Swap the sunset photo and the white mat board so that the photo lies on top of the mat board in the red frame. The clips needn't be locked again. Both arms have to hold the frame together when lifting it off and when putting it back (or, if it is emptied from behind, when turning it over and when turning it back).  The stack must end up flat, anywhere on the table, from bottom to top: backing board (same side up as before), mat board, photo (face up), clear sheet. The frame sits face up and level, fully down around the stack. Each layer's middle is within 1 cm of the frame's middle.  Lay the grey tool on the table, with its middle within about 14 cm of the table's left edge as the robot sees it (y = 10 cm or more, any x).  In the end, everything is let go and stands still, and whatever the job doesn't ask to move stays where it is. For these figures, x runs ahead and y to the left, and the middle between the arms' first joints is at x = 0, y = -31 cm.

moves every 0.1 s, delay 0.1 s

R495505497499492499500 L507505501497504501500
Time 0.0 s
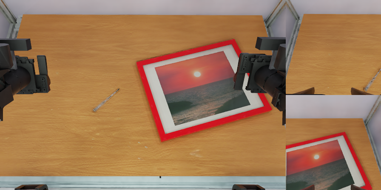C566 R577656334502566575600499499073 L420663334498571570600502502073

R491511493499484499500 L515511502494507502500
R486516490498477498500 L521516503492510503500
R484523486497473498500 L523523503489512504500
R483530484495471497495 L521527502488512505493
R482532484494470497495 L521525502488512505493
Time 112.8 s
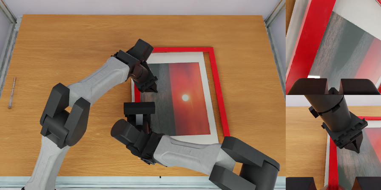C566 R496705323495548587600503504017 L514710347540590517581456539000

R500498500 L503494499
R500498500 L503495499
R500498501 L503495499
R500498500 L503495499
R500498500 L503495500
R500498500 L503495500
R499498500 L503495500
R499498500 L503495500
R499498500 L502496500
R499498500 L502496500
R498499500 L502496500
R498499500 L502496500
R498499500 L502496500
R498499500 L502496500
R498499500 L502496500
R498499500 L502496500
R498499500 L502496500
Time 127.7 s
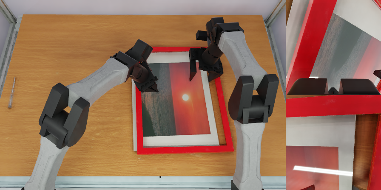C566 R557712360483598501598517500073 L515710348543588519580453538000

R500497520506497505500 L497500498
R506496518506497505500 L498489498
R508489514506497504500 L498489498
R508482511506497504500 L500489501
R507470505505498503500 L502489504
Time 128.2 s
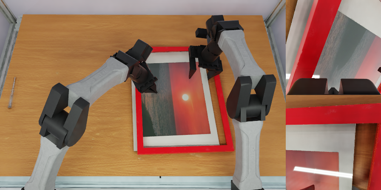C566 R557712363481598503598519502073 L514710347541590517580456540000

R508457500505499503500 L502489504
R512453494510500501500 L502489504
R517450491516500499500 L502489504
R525450483522501496488 L503489505
R532455480525502493488 L503490505503501498500
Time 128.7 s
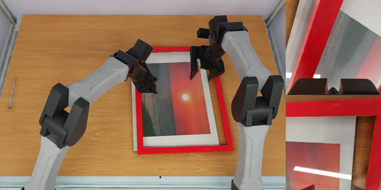C566 R557707360480598509598520504069 L514710346540590516581457541000

R537464476525503491489 L503490505503501498500
R539472474523504489500 L503491503502501498500
R539477474522504489488 L503492503
R536477477521503489500 L502494502
R531478482517503491500 L501496500
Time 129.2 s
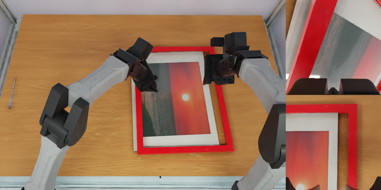C566 R565701351488591540599510507047 L514709347541590517581456540000

R525484489512502493500 L501496500
R520491494508502494500 L501496499
R518495495506502495500 L501496500
R517493495506502496500 L501497499
R516489497507502496500 L501496500
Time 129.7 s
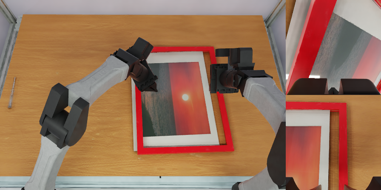C566 R570704346493587550600504506045 L514709347541590517581456539000

R516486499507502496500 L501497499
R515487499507502496500 L501497499
R515488499506502497500 L501497499
R514486499505502497500 L501497500
R513483501505501497500 L500497500
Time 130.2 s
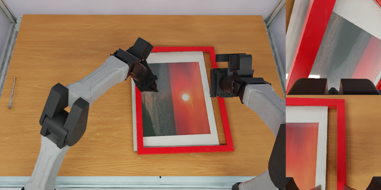C566 R571707345495585552600503506045 L515708347541590517581456539000

R513481503505501497500 L500498500
R512481503505501498500 L500498500
R512481503505502498500 L500498500
R512481503505502498500 L500498500
R510484502504501498500
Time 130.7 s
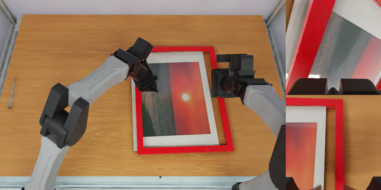C566 R572706345495584554600502505045 L515708347541590516581456539000

R506491501
R503497500 L500498500
hold
R500498501
R500498502
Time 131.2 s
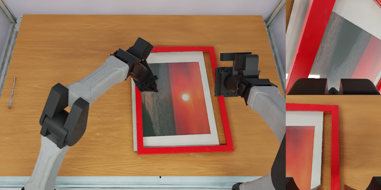C566 R574703345497583555600500505045 L515708347541590516581456539000

R500498502
R500498502
R500498502
R500498502
R500498502
R500498502
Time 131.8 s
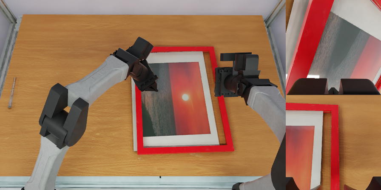C566 R574703345497583555600500505045 L515708347542589517581455539000

R500498502
R499498502 L500483500
R499498502 L500465500
R499498502 L501447502
L503436507505500497500
L498446505508501501514
L493460502510503506507
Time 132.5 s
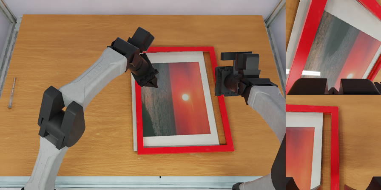C566 R574702346497583556600500505045 L514694346540590515581457540001

L487479501512504513511
L484492502515505517500
L484498500516507520515
L481499498517507522505
L476502496516507523512
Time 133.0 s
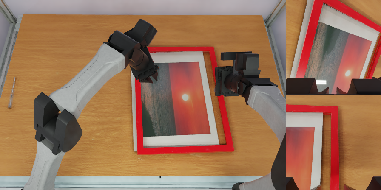C566 R574702346497583556600500505045 L510684346531591527588462529017

L473506496516506524508
L473509498516506524512
L474510499516506525507
L476510499516506525512
L477510499516506525507
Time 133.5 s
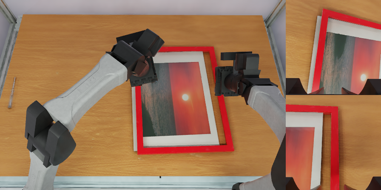C566 R574702346497583556600500505045 L503684343512589543597480514036

L477516498512505521507
L477521499509503517500
L480520499505501513500
L485520499502500510500
L491517499502501507500
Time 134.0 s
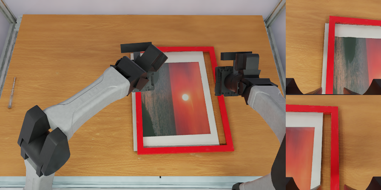C566 R574702346497583556600500505045 L498689342500584554600496507043

L494516499501501505500
L494515498500501505500
L496514498500500504500
L496514498500500504500
L495515498500500504500
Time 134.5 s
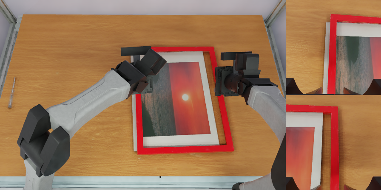C566 R574702346497583556600500505045 L497693343499584555600497506043

L495515498500500504500
L495512498500500504500
L495509498500500504500
L496507498500500504500
L496507498500500504500
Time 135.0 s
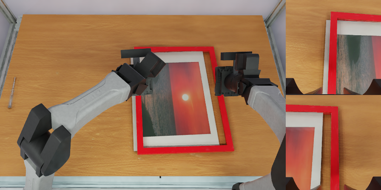C566 R574702346497583556600500505045 L497696343499583555600497506043

L496507498500500504500
L496506498500500504500
L497506498500500504500
L498505499
L498505499
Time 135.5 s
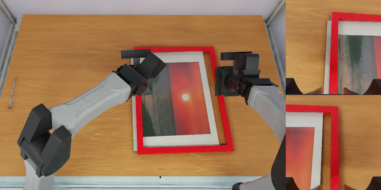C566 R574702346497583556600500505045 L496696343497583556600499507043

L498505499
L499505499
L499505499
L499505499
L500505499
L500505499
L500504499
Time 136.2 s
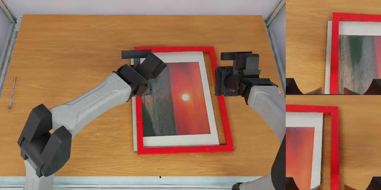C566 R574702346497583556600500505045 L496696343496583556600500506043

L500504500
L500504500
L500503500
hold
hold
hold
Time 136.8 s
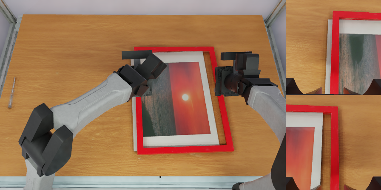C566 R574702346497583556600500505045 L496697342495583556600501506043

R501506500 L501506500
R502512501 L501513500
R502516501 L501518500
R503521497 L501519499
R503526493496499500500 L501515499
R503525490495499500500 L502508500
R503526487494499500500 L503506501
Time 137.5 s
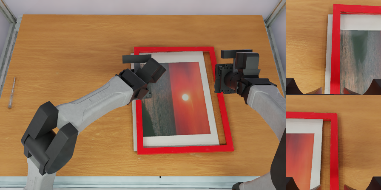C566 R575702349497580560600500505045 L495703342495583555600502506043

R503526487494499500500 L503507501
R503527488495499500500 L502510500
R503528488495499500500 L501511499
R503527487494499500500 L502509499
R502524486494499500500 L502505500
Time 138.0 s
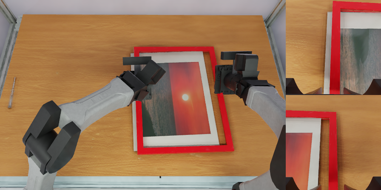C566 R575705350498580561600500504045 L496706342495583555600502506043

R502522487494499500500 L502502501
R502520487495498500500 L502501501
R502520488495498500500 L502501501
R501520487495499500500 L502501501
R500517489495499500500
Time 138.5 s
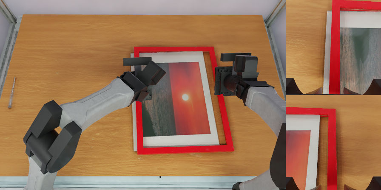C566 R576707348498581559600500504045 L496706342495583555600502506043

R499509494497499500500
R499502498
hold
R499500500500500500480 L501501500500500499483
R500500500500500500480 L500501500500500499483
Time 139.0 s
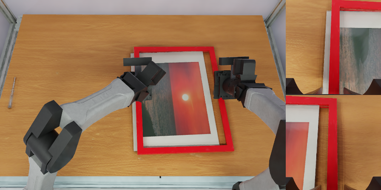C566 R576711346497583556600500505040 L496707342496583555600501506038

R500500500500500500491 L500500499500500500493
R500499500500500500505 L499499499499500500505
hold
hold
hold
R501500500500500500492 L500498501500500500492
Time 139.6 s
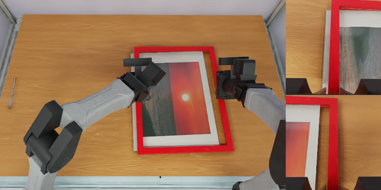C566 R575711346497583556600500506025 L496707342496583555600501506027

R501500500500500500492 L501498501500500499492
L500498502
L500498502
L500498502
L501498501
R501499500500500499480 L501498501501500500481
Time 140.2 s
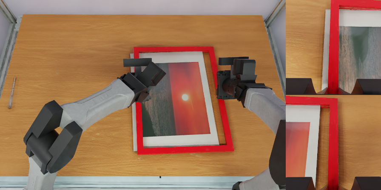C566 R575711346496583556600501506019 L496707342496583555600501506020

R501500500500500499480 L501498501501500500481
R501499500500500499482 L501498501501500500482
R501500500500500499482 L500498502501500500483
R501499500500500499482 L500498501501500500483
L500498501
L500498501
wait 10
R501493500 L500492501
R501486501 L500485501
R500479502 L500478501
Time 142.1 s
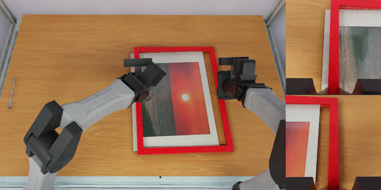C566 R576711346497583555600500506018 L497707341496584555600501505019

R499473505 L501472502
R495458508505499501490 L496464504
R490444511506499501490 L492457506503498498490
R478447512508499502490 L480459506504498498490
R467457515510499502490 L468464507505497499490
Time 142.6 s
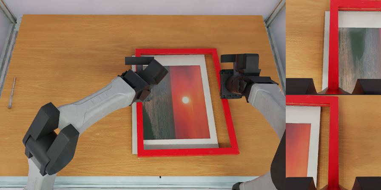C566 R576703342499587549600498505018 L497701339497585552600502503018

R455471512509499503490 L455475505504497499490
R449481507506499503490 L449485500
R455485504505500503490 L455490499
R456486504505500503490 L456491499
R455487504504501503490 L455492500
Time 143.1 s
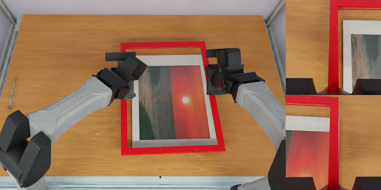C566 R561697343499585553600497506018 L482695339496584555600501504018

R450488504504500503490 L450493498
R448491504504500504490 L448494498
R447495503502501504490 L447496497
R448497502501501504490 L448498496
R448498502501501503490 L448498497
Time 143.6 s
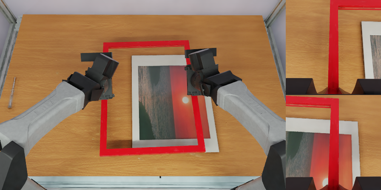C566 R544695342499583555600497507018 L465695338498584555600500505018

R448497501502502504490 L449497497
R449497501502502504490 L449497496
R449497500501502503490 L449497495
R449498500501502503490 L449497495
R449499500501502503490 L450497496
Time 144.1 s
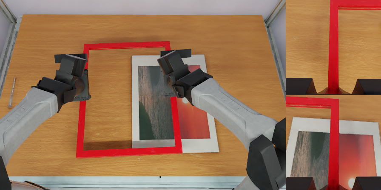C566 R525695341499583555600497507018 L446695337498584554600499505018

R449499500501502503490 L450498495
R450499499501502503490 L451498495
R449500499501502503490 L451498494
R449500499501502503490 L451498495
R449501499501502503490 L451498495
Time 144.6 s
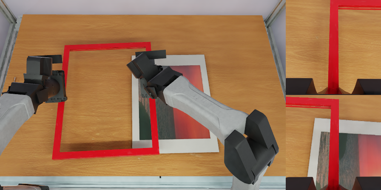C566 R506694340499583556600496508018 L427695336498584554600499505018

R450501498501502503490 L452498494
R450501497501503503490 L452498494
R450501497501503503490 L452498494
R450502497501503503490 L452498494
R450509498500503504490 L454503495
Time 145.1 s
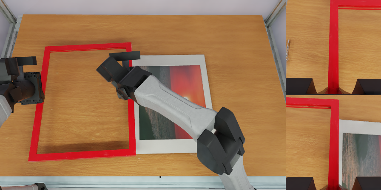C566 R487694339499583556600496508018 L409696334499584554600498506018

R453514498500503504490 L457508496
R463515498500503504490 L466510499
R475521498500503503490 L478516500
R484522499500503503490 L487519501
R488523500500502502490 L491522500
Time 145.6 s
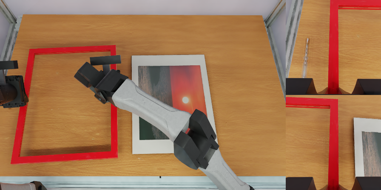C566 R474698338498582557600497507018 L395698333497583555600499506018

R490521498498502502490 L493518496
R491522496497501502490 L494518494497500499490
R490521496497501502490 L494518494
R491522496498501502490 L494518494
R491522495498501502490 L494518493
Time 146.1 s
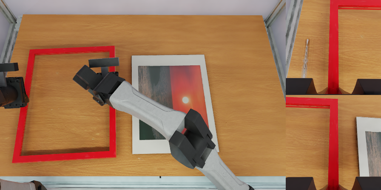C566 R472702339499581558600496507018 L393703334498582557600499506018

R491521495498501502490 L494517493
R492521495497502502490 L495518493497500499490
R492522495497502502490 L495518493497500499490
R492519495497502502490 L496515493
R493516495498501503490 L496511494
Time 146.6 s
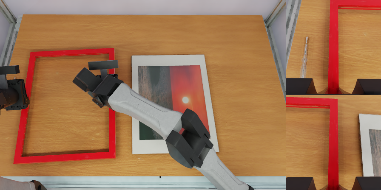C566 R471706339499582558600496507018 L393707334498582556600499506018

R493513495498501503490 L496509494
R494513495498501502490 L497509494
R496510495498501502490 L498509494497500498490
R495510495498501502490 L498508494497500498490
R496509495 L498507494
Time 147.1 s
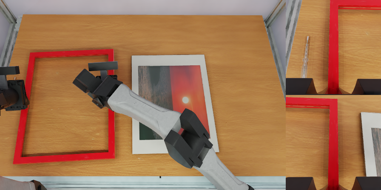C566 R471708339498582558600497507018 L392708334497583556600499506018

R497507497 L499504496
R498506498 L500503497
R499505499 L501502498
R500504499 L502501498
R500503500 L502500499
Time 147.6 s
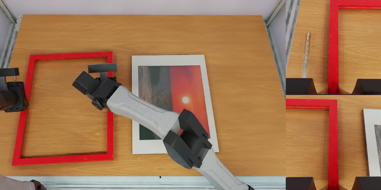C566 R470709338498582557600498506018 L391709333498584555600499506018

R500502500 L502500500
L502499500
L502499501
L502499501
L502499501
L502499501
L502499501
L502499501
R499504500 L502502501
R499507500 L502505501
R500506500 L502505501
R501504499 L503505500
R501503499 L503504500
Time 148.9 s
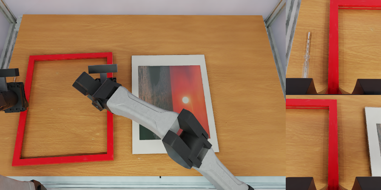C566 R469710338497582557600499506018 L390710333497584554600500506018

R501503499 L503504500
R501503499 L503504500
R501503499499500499514 L503504500500500499514
R501503499499500499513 L503503500500500499512
R501502499499500499512 L503502500500500499511
R500498499
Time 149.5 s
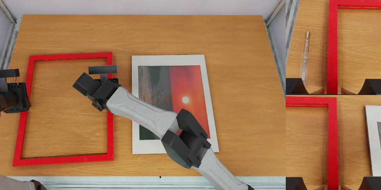C566 R470712338498583556600498506032 L391710333498584555600498506030

R498493501
R498493501
R498493501
R498486501501500501515 L499496500500500501519
R498479502501500501515 L499492500500500501519
R501458504502500503506 L502469500500500501507
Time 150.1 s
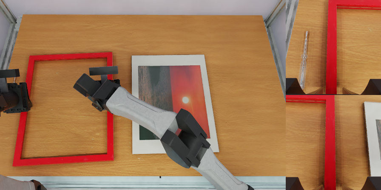C566 R471712337501584555600495506043 L391710332499584555600497506044

R504440506502500504500 L505447501
R517447506502500505493 L513442512505500504495
R526454511503500507495 L521445524509500506495
R540466510502500506500 L533462518505500505500
R533476506501499503500 L523477509502498503500
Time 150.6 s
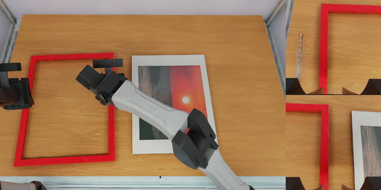C566 R478701337501584554600496504037 L400701331502586551600496504039

R533483502499498502496 L522479508503496504495
R533486501499497502500 L525478509504496504495
R539485498499496503500 L534478509503497504500
R531482502500497503500 L525480507503497503500
R532480503501498503496 L524481508503496503495
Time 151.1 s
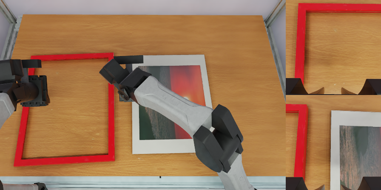C566 R493700338502586551600496503032 L414700332502588548600496502034

R533482502501497503500 L527480510504496503495
R540485500500497503500 L536479511504497503500
R532485502500497503500 L526478512504496502500
R532485502500497503496 L525480512504495502495
R533486501500497503500 L528482512503495502495
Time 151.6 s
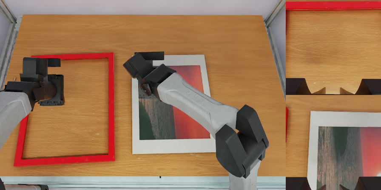C566 R508698339502587549600496502026 L427698332501589546600498502027

R540487499500497503500 L537485512502497502500
R531486501501497503500 L528487511502497502500
R531486501501497502496 L527488511502496501496
R533488501501496503500 L530487511502496502500
R540489500501496502500 L538487512502497501500
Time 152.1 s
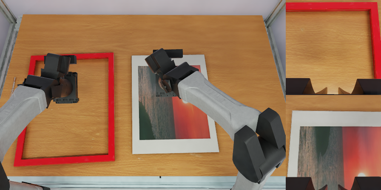C566 R522697340502589546600497502018 L440697333500590544600499503019

R532489501501497502500 L529487511503497501500
R531488501501496502496 L529487511503496501495
R533489500501496502500 L532487511502496501495
R540490500501496502500 L541487512502498501500
R531489501502497502500 L531487511503498500500
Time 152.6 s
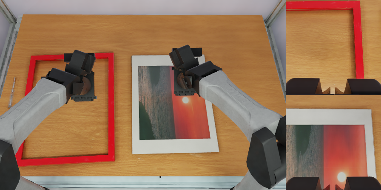C566 R537697340502590543600497501010 L455697334499591542600500502011

R530489501502496502500 L530487511503497500500
R532490500502496502500 L533487511502497501500
R539491500501496502500 L542487512502498501500
R531491501502496502500 L533488510503498500500
R531491500502495501495 L532489510503497499494
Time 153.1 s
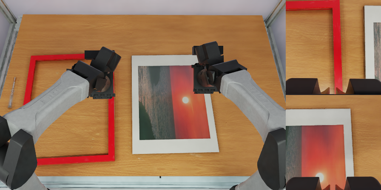C566 R553696341502591541600498499010 L469696335499592539600501502012

R533492499501495501495 L534489510502497500494
R536493499501495501500 L540490511
R531493499502496501506 L534491509503499500506
R518501497502495501500 L522499508503498500500
R509507496502495501500 L512504508503498500500
